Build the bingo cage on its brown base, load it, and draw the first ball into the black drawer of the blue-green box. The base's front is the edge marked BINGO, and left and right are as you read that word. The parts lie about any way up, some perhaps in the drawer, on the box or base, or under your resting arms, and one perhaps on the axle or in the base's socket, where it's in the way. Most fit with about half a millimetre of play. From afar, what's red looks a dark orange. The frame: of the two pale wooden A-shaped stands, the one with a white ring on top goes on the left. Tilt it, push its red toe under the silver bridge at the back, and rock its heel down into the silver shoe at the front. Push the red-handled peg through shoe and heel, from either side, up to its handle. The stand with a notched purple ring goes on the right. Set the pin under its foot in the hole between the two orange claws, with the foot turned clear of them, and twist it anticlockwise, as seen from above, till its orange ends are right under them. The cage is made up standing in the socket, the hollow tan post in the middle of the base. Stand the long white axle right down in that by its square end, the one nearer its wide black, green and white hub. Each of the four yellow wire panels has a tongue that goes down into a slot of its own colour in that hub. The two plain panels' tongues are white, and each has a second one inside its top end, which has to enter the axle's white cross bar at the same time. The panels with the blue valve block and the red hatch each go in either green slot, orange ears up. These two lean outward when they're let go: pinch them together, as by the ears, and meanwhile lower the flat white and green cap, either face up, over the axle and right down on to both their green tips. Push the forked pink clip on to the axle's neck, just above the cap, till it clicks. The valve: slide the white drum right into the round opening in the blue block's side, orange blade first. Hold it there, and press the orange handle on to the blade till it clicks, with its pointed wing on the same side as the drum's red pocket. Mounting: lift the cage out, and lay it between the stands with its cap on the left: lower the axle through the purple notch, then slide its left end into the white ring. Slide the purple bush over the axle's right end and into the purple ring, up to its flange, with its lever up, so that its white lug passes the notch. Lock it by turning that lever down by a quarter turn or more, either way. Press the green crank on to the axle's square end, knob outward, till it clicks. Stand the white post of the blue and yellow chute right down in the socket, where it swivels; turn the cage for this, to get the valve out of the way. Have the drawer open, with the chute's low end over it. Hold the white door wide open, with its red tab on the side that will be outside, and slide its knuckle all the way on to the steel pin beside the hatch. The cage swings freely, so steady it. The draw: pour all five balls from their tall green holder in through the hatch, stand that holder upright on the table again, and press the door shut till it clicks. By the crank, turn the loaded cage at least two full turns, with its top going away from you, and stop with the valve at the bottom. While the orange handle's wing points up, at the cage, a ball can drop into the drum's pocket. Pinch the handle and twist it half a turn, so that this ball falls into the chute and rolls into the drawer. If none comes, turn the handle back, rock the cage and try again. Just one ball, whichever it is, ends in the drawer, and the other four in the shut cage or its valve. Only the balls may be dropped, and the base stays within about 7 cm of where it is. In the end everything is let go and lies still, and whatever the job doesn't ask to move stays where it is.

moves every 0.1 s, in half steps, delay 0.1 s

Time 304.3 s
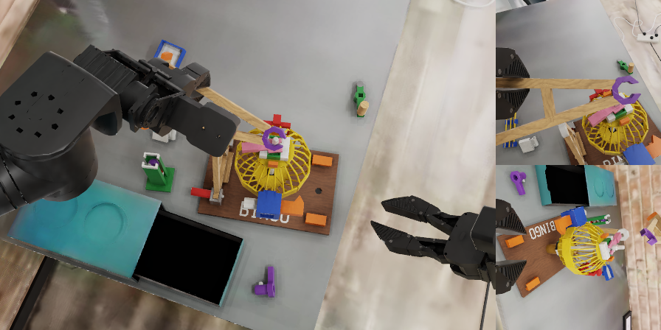C571 R554709303430557543553500585034e639615223 L487672345525579556452560436012e404612257

L587422476519504491490e532470505
L554454484512502495490e520482503
L521482493e508492500
L505494497
